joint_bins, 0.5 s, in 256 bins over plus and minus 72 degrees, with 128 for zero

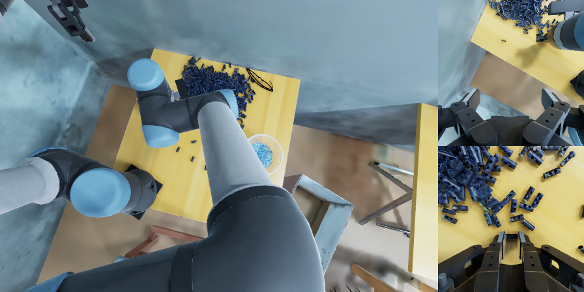R joints -134 -65 111 -135 -90 84, 285 262 23, -1 0 -100, -62 -79 0, 17. L joints -170 -110 108 -87 -89 52, 311 430 340, 0 2 -100, -66 -75 -1, 85. Camera 167 -12 719, 17 12 -98, 54 -84 -1

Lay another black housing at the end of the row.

132 115 140 129 128 187 1 128 128 128 128 128 128 255
